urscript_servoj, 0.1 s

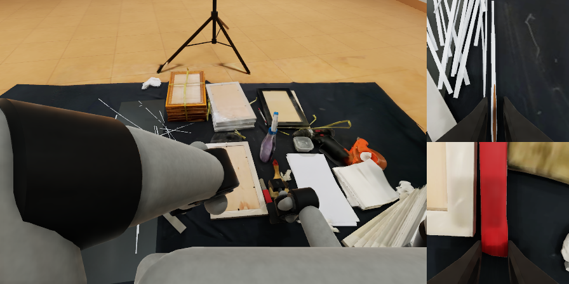R joints 21 13 -7 -112 0 70 -3, 406 -174 23, 28 4 -96, 14 -99 0, 25. L joints -34 -41 120 -59 -93 -12 -18, 483 207 17, 55 16 -82, 27 -96 0, 16. Torso joints 19. Base. Camera 64 60 749, 70 -1 -71, 0 -100 1
servoj([0.3746, 0.2241, -0.1242, -1.9462, 0.0054, 1.2253, -0.0474]) # right
rq_move(184) # right
servoj([-0.5887, -0.7085, 2.0897, -1.0308, -1.6193, -0.2029, -0.3081]) # left
rq_move(211) # left
set_torso([0.019])
set_base([0.000, 0.000, 0.0000])

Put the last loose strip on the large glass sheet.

servoj([0.4370, 0.2479, -0.1217, -2.0204, 0.0072, 1.2253, -0.0473]) # right
rq_move(204) # right
servoj([-0.5813, -0.7019, 2.0837, -1.0182, -1.6173, -0.2035, -0.3034]) # left
rq_move(207) # left
set_base([0.000, 0.000, -0.0002])
